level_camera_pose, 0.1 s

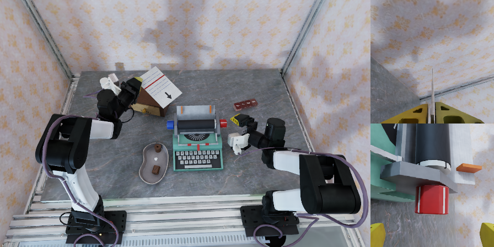R 200 751 485, -67 34 66, -2 -90 44, 74. L -172 642 633, 47 -6 88, 24 -95 -20, 1. Camera 866, 1 83 56, 100 -1 0
R550688371433534566498410544074 L457660408547494588524405480001

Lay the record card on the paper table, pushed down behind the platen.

R550688371433534566498410544075 L466655407559492580529409470000
